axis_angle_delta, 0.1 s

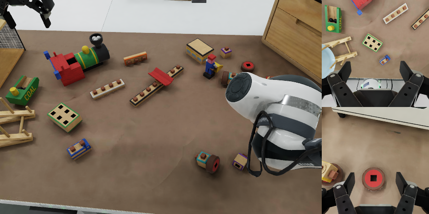R 415 -347 59, 17 -67 -72, -97 -25 0, 74. L 500 383 344, -3 -2 -100, 5 -100 2, 88. Camera -7 -2 703, 61 9 -79, 9 -100 -4

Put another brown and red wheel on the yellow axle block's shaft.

right position: 0.5 -0.3 -0.3; rotation: -0.60 -0.78 0.18 1.1; gripper: 7.4
